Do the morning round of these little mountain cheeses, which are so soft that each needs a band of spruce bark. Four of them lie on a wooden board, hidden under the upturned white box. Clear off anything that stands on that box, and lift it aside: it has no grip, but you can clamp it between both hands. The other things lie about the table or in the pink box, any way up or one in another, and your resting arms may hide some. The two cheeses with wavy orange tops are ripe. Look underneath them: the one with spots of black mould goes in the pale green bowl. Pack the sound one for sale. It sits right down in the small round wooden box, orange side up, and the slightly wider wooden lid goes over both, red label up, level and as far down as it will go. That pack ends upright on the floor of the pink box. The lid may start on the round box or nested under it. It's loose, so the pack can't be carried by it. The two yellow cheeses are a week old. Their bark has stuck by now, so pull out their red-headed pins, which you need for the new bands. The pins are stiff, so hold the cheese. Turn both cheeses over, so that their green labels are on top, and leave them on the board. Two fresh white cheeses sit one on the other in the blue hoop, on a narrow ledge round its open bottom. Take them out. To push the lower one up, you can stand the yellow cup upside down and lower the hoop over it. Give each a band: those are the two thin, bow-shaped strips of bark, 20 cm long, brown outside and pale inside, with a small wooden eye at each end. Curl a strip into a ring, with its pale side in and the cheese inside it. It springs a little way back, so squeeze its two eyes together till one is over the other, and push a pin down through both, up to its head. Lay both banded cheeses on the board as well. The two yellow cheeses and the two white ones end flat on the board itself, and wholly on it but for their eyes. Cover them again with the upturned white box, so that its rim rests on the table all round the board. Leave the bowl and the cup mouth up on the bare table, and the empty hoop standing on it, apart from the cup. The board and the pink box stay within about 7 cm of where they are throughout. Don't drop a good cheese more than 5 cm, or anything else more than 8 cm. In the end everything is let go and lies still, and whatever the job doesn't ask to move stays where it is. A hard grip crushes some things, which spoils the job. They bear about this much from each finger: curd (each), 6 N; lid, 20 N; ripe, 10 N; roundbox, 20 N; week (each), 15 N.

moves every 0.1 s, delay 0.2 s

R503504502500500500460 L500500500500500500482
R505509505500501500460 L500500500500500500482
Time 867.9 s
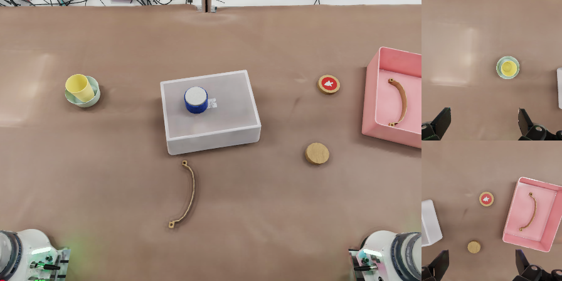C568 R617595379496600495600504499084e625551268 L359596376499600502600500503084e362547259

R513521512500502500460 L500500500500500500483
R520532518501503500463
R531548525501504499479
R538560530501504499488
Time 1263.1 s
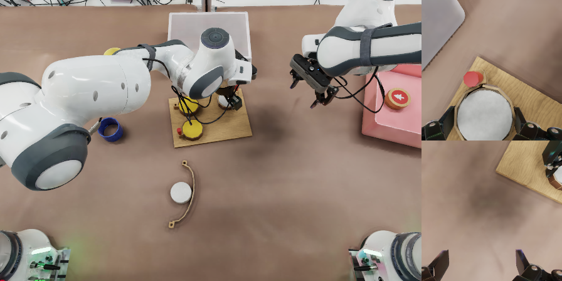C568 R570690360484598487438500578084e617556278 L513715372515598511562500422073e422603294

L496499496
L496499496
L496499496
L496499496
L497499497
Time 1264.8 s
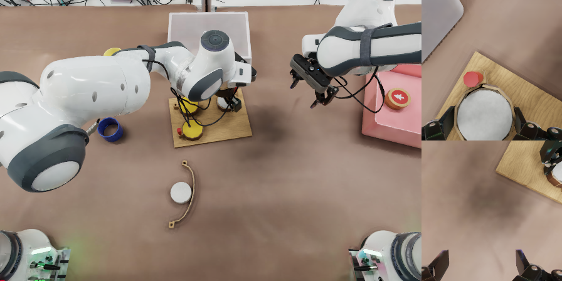C568 R570690360484598487438500578084e617556278 L512715371514598511563500422073e422601293

hold
hold
R495500496500503499460 L501499500500500499511
R491499494501505499460 L501499500500500499511
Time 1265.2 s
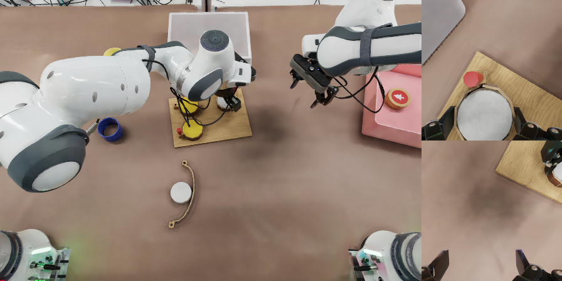C568 R570690360484598487438500578084e617556278 L512715371514598512563500423073e422601293

R479499485501512497460 L501500500500500500511
R469498478501519496460
R454496468503527493460 L500495499
R443495460504532491460 L500490499
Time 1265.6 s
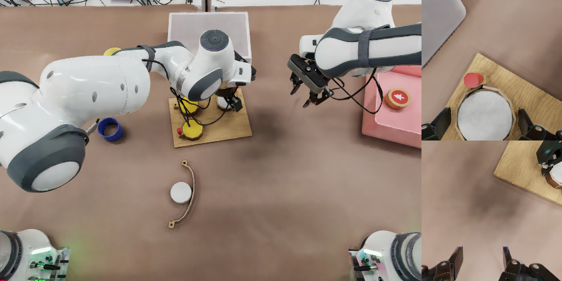C568 R567690358483598486442502582048e616555277 L512715371514598512563501423084e422601293

R438494455505535490467 L498478498499503500500
R438494453505536489482 L496468497499505501500
R441494454505537489495 L480467491499515502500
R443495456505537490500 L465471485499525503500
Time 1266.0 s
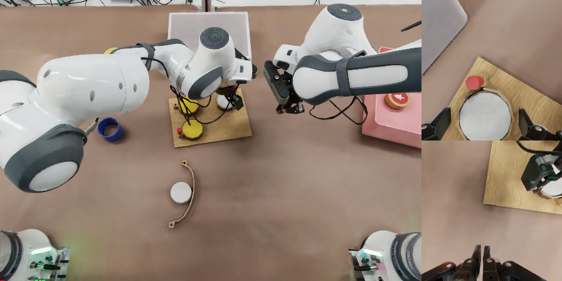C568 R549689346487599491471505596002e612554273 L513711372515598513563501423084e421599292

R443497456506538492500 L451480480498534503500
R442498455506538493500 L444487476498540503500
R440498454507539498500 L439492473498544502500
R438499453508539501500 L436495470499545501500
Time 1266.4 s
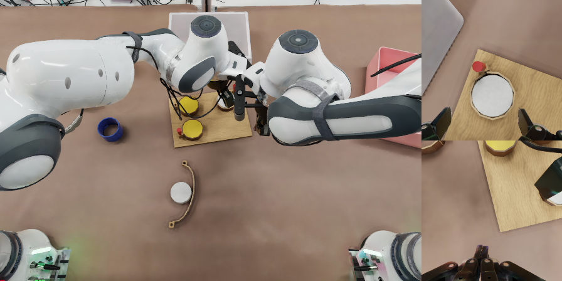C568 R531688330495600496510504599000e606553268 L505703370514598511545503411084e416589292

R439501452509539505500 L436496467499546501460
R440503451509539507500 L437495464500546501460
R442506449509537508500 L440493460500546501460
R445509447508536508500 L444491457501546500460
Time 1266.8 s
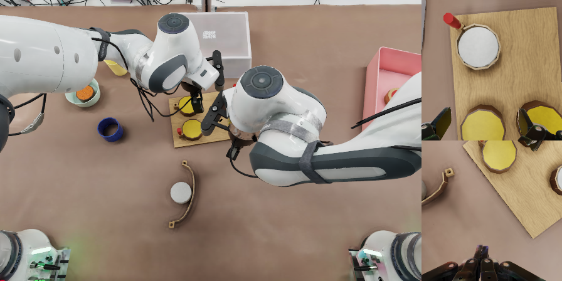C568 R514687314496600504549498587000e602553263 L486702364514599504502503400076e404577292

R447512447508536509500 L448490450501546500460
R447514448508535509500 L450489444501546500460
R446516451509534509500 L460488440501546501465
R445518452511533509500 L468487438502546501479
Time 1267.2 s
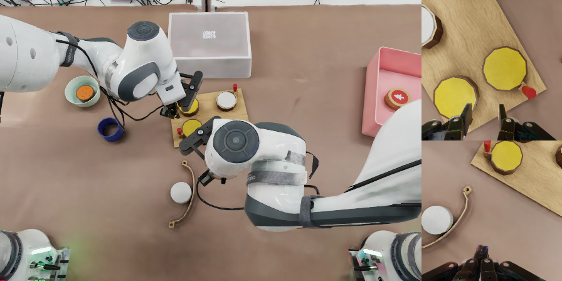C568 R501687296493599515578496562000e597554259 L469702352513599497459503409027e393567289

R450520458517530508500 L486487442502546501494
R455522464523527506500 L500488446502546500500
R458523466528525505500 L521489454502546500500
R458524467531524505500 L537490460501546500500
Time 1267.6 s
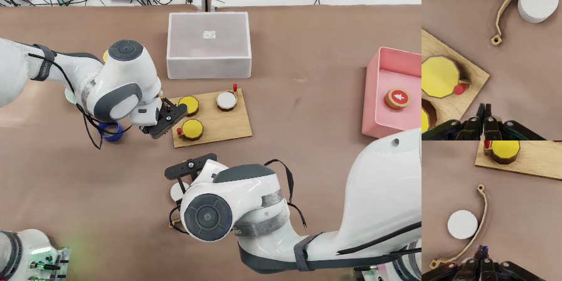C568 R489689281493595530595497532000e589557256 L459700334508599493423501436000e387559281

R458525467532523506500 L547493469501545501500
R458526469532522506500 L552496474500544501500
R459527473529519506500 L553502482499539501500
R461527478527516505500 L552509487498535501500
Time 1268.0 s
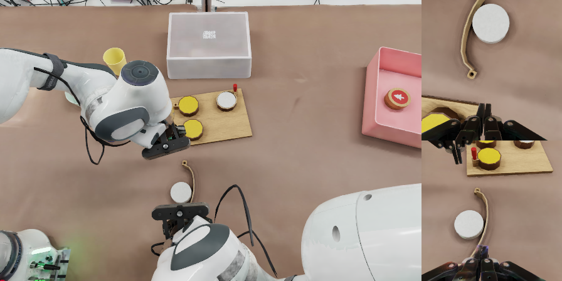C568 R483693269503582557600493505000e575565248 L466698320503600493403501475000e387557277

R465527487522512505500 L541519495497527500500
R469527493517508505500 L532526499497521500500
R474525499512504505500 L523526503497513500500
R478521503509501504500 L519521506497508499500
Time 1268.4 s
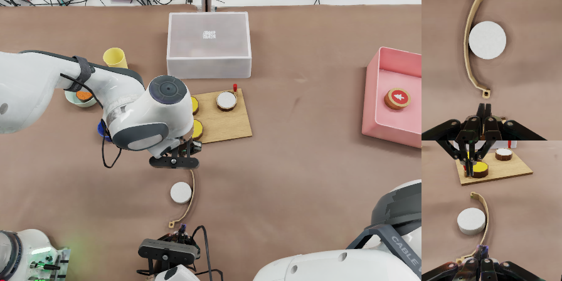C568 R478698261514568572599495486000e561579239 L475699314499600495400499507000e392560278

R482514505507499504500 L518513508498505498500
R484508504506499504500 L518506509498504498500
R486505503506498504500 L517501508499504498500
R487504501506498504500 L516499508499504498500
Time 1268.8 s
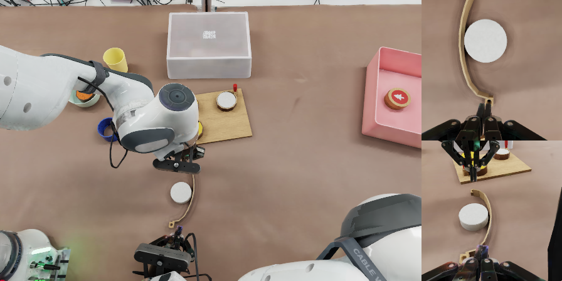C568 R475703260516565574598495482000e556586236 L476706313497600493401498513000e395564283

R488505501506498504500 L516499507499503498500
R488505501506498504500 L515500507499503498500
R488505501506498504500 L515500507499503498500
R488505501506498504500 L515500507499503498500
R488506501506497504500 L515500507499503498500
R490506500505498503500 L515500507499503498500
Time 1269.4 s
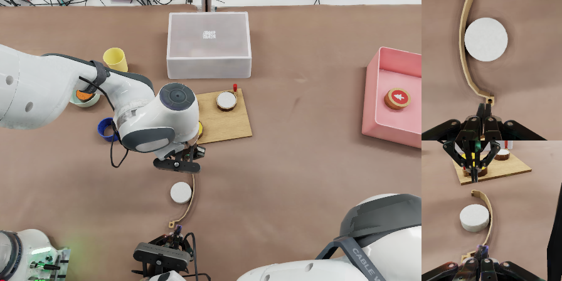C568 R474703261516564575598497482000e556587236 L477706314497600493401498514000e395564283

R492506499503498501500 L514500506499503499500
R494504500 L510502503
R494502501 L506502500
R495502502 L502501499
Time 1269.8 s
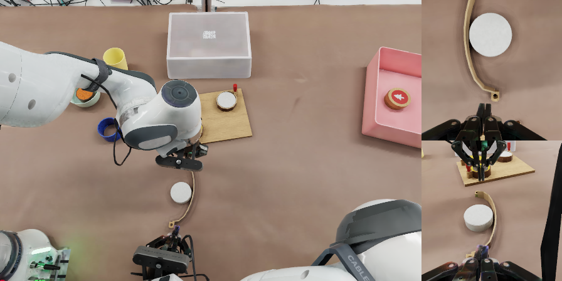C568 R473704261514562577599499483000e555588235 L480705315499600493401500516000e396565284

R495502502
R496502502
R496502501
R496502501
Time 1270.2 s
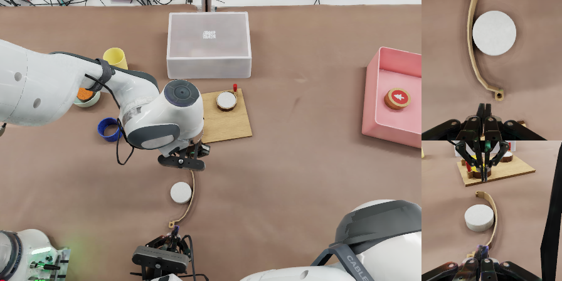C568 R473704261514562577599499483000e555588235 L481706316499600493401500517000e396566285

R496502501
R496502501
R496502501
R497502500
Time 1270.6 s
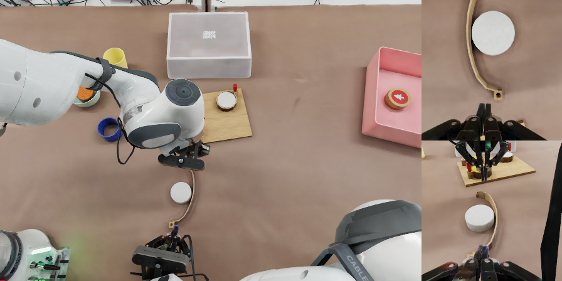C568 R473704261514562577599499484000e555588235 L481706316498600492401499517000e396566285

R498502500
hold
hold
hold
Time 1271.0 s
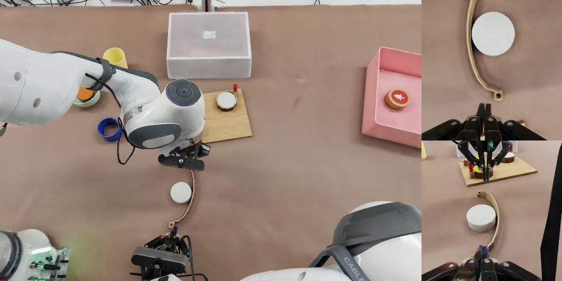C568 R472704261513561578599499484000e554589234 L481706315498600492401499517000e396566285

hold
R500504499 L500505500
R500509499 L500509500
R499517499 L500516500
R499523499 L500522500
R498526499 L502526502
R497528499 L503527503
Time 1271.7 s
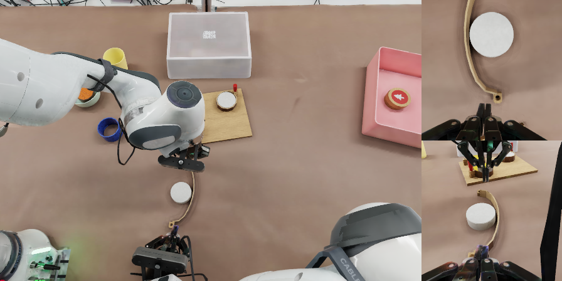C568 R472706261513561578599499484000e554590234 L480708315497600492402499519000e397567286

R496524498 L504524504501497498500
R496519498 L504519503501497498500
R496511498 L504511503501497499500
R496506498 L504505503502497499500
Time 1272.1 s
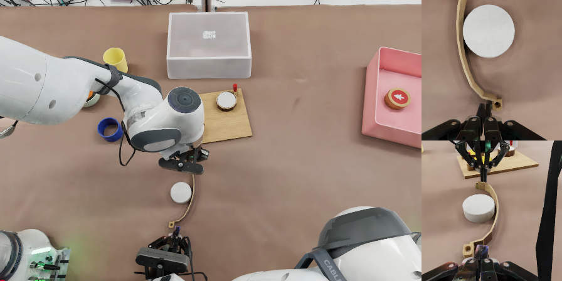C568 R473713261514560579599498484000e552595233 L480714315497600491402499519000e399570289

R496502501 L502502501502497499500
R496501504 L500501499503497499500
R492502508 L495501496502497499500
R489503511 L489501494502497499500
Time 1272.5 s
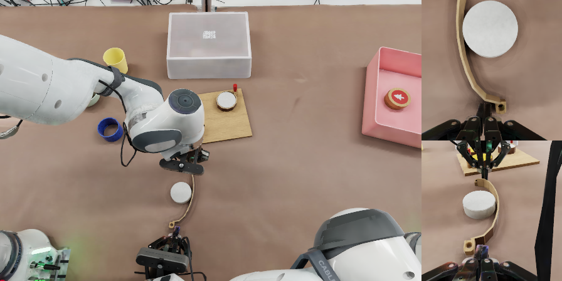C568 R472715261514560579599498484000e551597233 L480716314498599490402499519000e399572290

R485503512 L483501492502497499500
R483504512 L477500491502497499500
R481505513497499500500 L473498491503497499500
R500500500500500500500 L500500500500500500500
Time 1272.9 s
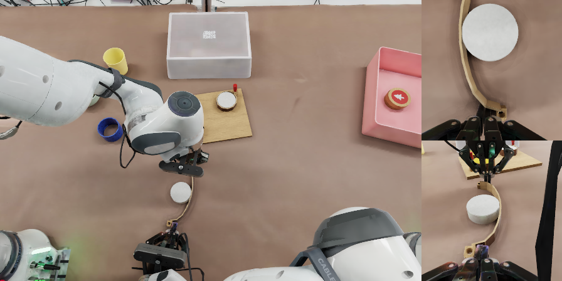C568 R469714265513559579599500483000e550598234 L479717313498599490402500519000e399572290

R500500500
R503500498
R503499499
R503499500
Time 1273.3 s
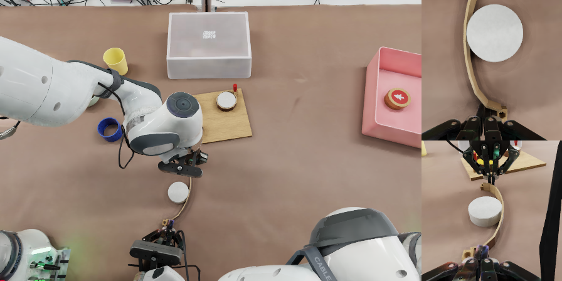C568 R468714266513559580599501483000e550599234 L479717313498599490402500519000e399571290

R501500501 L498501499
R500500502 L495500499500498500500
R497502505498499500500 L490498498501497499500
R494503507497499499500 L486497497501496499500
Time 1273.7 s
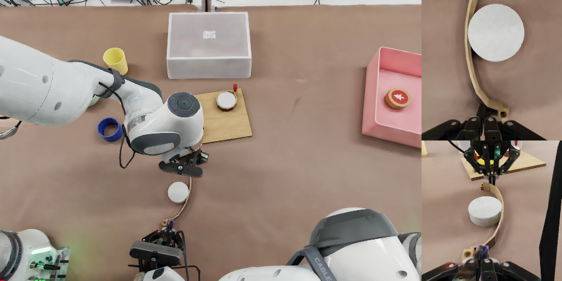C568 R467714265513559580599501483000e550599234 L479717313498599490402500519000e399572290

R491504509496499499500 L481497495501496499500
R488506511496499499500 L477497492501497499500
R486506512496499499500 L472497490501497500500
R486507513496499499500 L469496488
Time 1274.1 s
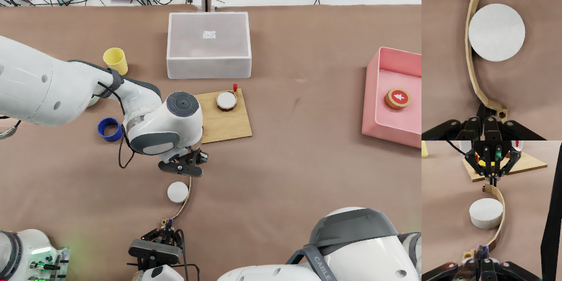C568 R466713267513559580599501484000e550599234 L479717313498599490402500519000e399571290

R487508515496499499500 L469496486
R488509516496499499500 L469496484
R489509518497499499500 L470496482
R489510519497499499500 L471496481
